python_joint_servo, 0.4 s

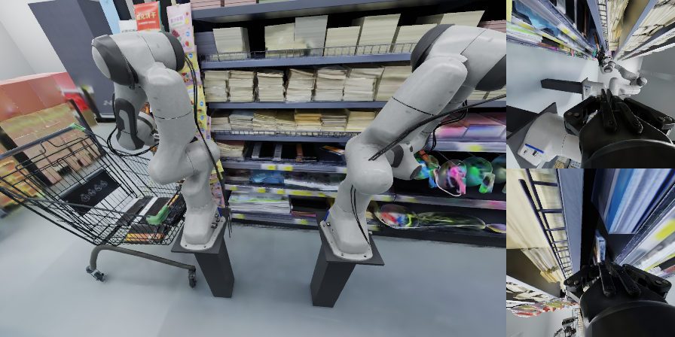R joints -100 19 50 -158 94 118 98, 414 -420 119, 84 48 -24, -21 -12 -97, 10. L joints 44 -9 10 -152 -36 74 -113, 230 334 266, 1 -98 -22, -1 -22 98, 9. Camera -526 -7 689, 80 11 -58, 10 -99 -6
right.servo_j([-1.751, 0.326, 0.878, -2.749, 1.635, 2.064, 1.712])
right.gripper.move(0.010)
left.servo_j([0.768, -0.153, 0.182, -2.645, -0.629, 1.296, -1.979])
left.gripper.move(0.009)

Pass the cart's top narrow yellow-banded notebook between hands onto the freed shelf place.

right.servo_j([-1.651, 0.387, 0.931, -2.788, 2.006, 2.147, 1.519])
right.gripper.move(0.000)
left.servo_j([0.818, -0.019, 0.248, -2.459, -0.498, 1.191, -1.923])
left.gripper.move(0.004)
